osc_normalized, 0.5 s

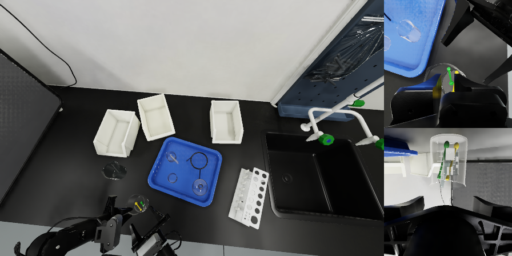R 199 181 111, 70 72 -5, -72 70 0, 85. L 216 223 161, 24 -48 -84, -97 -4 -26, 15. Camera 280 -5 776, 45 2 -89, 7 -100 1

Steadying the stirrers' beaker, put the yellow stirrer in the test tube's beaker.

[0.107, 0.125, -0.195, 0.024, -0.011, 0.014, -1.00, 0.000, 0.000, 0.000, 0.000, 0.000, 0.000, 0.66]
